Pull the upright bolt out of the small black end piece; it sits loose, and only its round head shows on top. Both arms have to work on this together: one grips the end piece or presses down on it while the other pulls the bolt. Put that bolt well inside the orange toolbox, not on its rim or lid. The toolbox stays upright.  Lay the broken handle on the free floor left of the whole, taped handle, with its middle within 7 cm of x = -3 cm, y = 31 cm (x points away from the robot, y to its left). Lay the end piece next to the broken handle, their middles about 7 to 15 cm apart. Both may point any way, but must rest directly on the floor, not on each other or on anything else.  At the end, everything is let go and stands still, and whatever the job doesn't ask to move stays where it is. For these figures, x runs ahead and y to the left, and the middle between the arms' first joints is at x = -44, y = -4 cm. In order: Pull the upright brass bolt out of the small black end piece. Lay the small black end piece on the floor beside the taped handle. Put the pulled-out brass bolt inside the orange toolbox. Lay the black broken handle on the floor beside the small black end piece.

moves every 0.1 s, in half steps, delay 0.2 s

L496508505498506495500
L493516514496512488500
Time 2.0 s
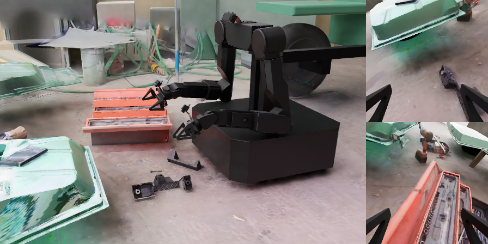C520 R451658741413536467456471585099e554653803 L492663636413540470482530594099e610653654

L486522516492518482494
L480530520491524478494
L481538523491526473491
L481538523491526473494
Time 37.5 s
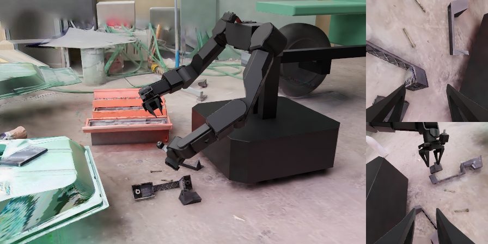C520 R471664711544546423413544477029e499628800 L495704652505580560552447567057e556627623

L490532556473488505495
L486526561474488507492
L484522560475488510494
L485522558475488510492
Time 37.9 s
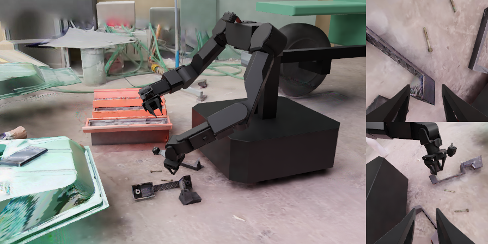C520 R471664711544546423413544477029e499628800 L490713657499593536536467587043e558633628

L491524554478488507495
L496514545488494504500
L497512537490496505494
L496514522485492505494
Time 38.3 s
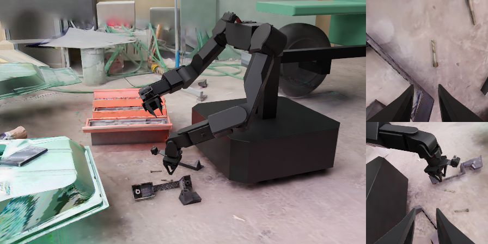C520 R471664711544546423413544477029e499628800 L487718665492598518529485594035e559638634

L502516529490494503500
L504514536493496502500
L504510525
L505512521496498501500
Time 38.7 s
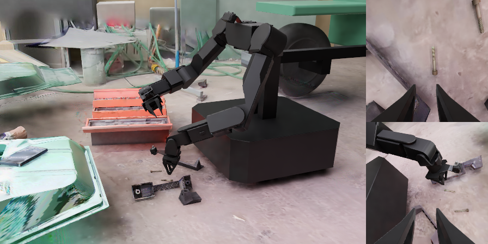C520 R471664711544546423413544477029e499628800 L485721666489599506523496597029e557640639

L503514514491494501500
L507518522494494500500
L512518519496498499500
L516516510
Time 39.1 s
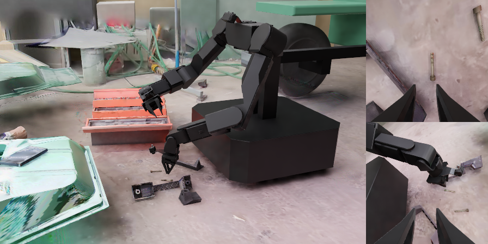C520 R471664711544546423413544477029e499628800 L482721669486599501520502598029e556641642

L515512499
L513510498
L513508500
L513510500
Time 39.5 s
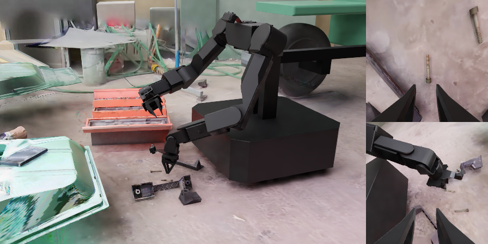C520 R471664711544546423413544477029e499628800 L483722670486599500520503598029e556641644

L513510500
L513508500
L513508500
L513508500
L513508500
L513508500
L513508500
L511508500
L504504499
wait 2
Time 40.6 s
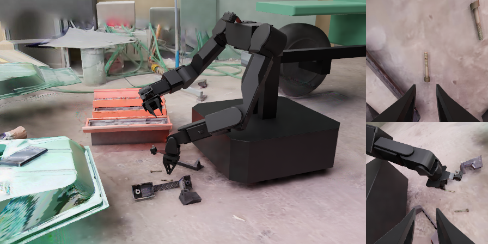C520 R471664711544546423413544477029e499628800 L484723671487599500520502598029e556642644

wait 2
L506518496500496500500
L508532496503494499500
L513530498501496496500
L511526506503496497500
L505524510
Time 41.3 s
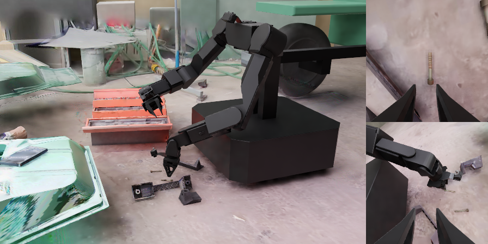C520 R471664711544546423413544477029e499628800 L485727669487599499518503598029e556642645

L505524508
L504514506
L501510504
L495510507
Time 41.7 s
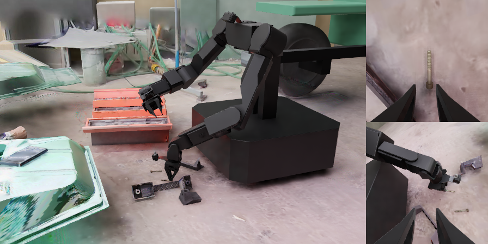C520 R471664711544546423413544477029e499628800 L486731669487599500518503598029e555642647

L495512509
L495510509
L492506504
L490504503
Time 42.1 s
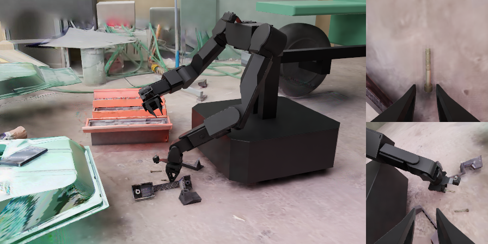C520 R471664711544546423413544477029e499628800 L487734670488599500518502598029e554643648

L490504503
L492504504
L492504504
L492504504502496501472
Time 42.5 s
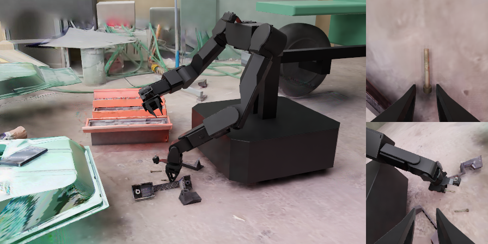C520 R471664711544546423413544477029e499628800 L487734670489599501519501598029e554642648

L492504504502496501472
L496500501502494501487
L497500501500496500491
L496498501502498501491
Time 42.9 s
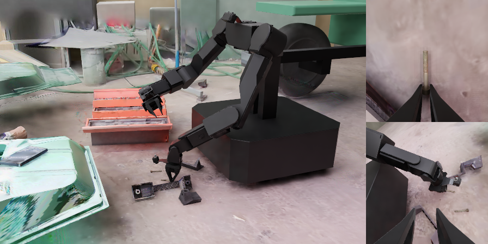C520 R471664711544546423413544477029e499628800 L486734670488599501518501598011e554642649

L497498503503498499491
hold
L496498501
hold
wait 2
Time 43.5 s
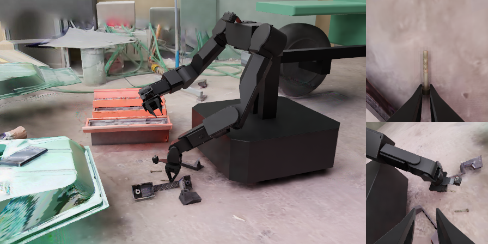C520 R471664711544546423413544477029e499628800 L486734670488599501517502599010e553642649

hold
hold
hold
L501484503
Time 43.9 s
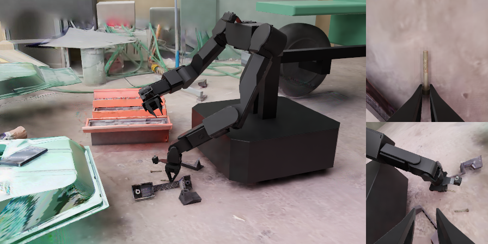C520 R471664711544546423413544477029e499628800 L486734670488599501516501599011e554642648

L501468503499502502491
L492450510505508510491
L492444505508510514491
L492434505510516519491
L490422516513522524491
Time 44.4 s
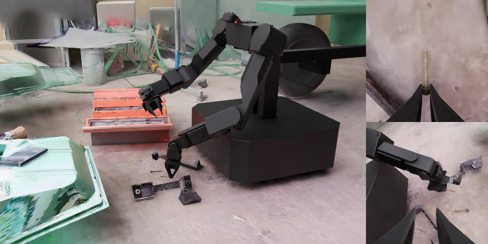C520 R471664711544546423413544477029e499628800 L486728671487599503519499598011e557643645

L491414520516524527491
L489410524518524528491
L489412524515524529491
L490414528515526529491
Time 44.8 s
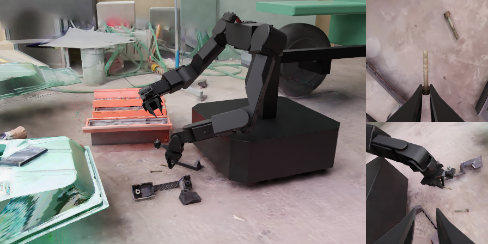C520 R471664711544546423413544477029e499628800 L485716674476596515533494594011e563642638

L494418534516526527491
L495422532514524526491
L495424537516524527491
L494424538516524527491
